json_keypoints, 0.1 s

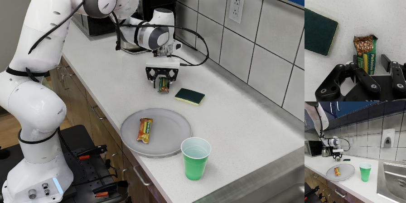R 562 260 13, -2 -1 -100, -85 53 1, 57. Camera -30 -799 818, 37 72 -59, 89 -46 -1
{"arm": {"points": [563.9, 261.3, 133.0, 594.5, 239.9, 12.6, 529.0, 281.0, 13.5]}}

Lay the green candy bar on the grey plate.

{"arm": {"points": [570.5, 265.2, 131.0, 585.5, 255.6, 10.9, 554.5, 275.1, 11.1]}}
